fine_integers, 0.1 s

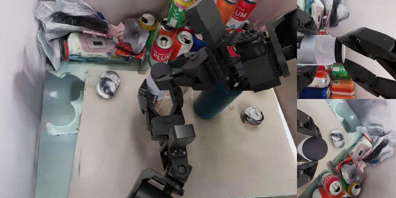R 464 75 206, 42 43 -80, 71 -70 0, 54. L 477 77 140, 100 9 1, 9 -100 0, 60. Camera 154 203 706, 42 -15 -89, -7 -99 14
46404,7478,20563,-25545,-10751,-8503,5438,47695,7742,13958,-21665,-1009,-21829,5964

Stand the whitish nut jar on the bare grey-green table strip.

46348,7543,20476,-26774,-8592,-8907,1360,47672,7549,13844,-21286,-1930,-21296,5283
